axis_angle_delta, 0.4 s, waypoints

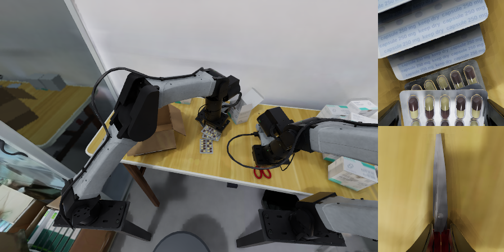R 194 -238 14, 22 4 -98, 9 -100 -3, 16. L 333 -69 26, 8 -5 -100, -56 -83 0, 73. Camera -86 -9 531, 65 6 -76, 6 -100 -3

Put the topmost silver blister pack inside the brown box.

right position: 0.2 -0.2 0.1; rotation: -0.76 -0.58 -0.29 1.7; gripper: 4.2
left position: 0.0 0.0 7.0; rotation: -0.60 -0.80 -0.03 4.7; gripper: 6.1
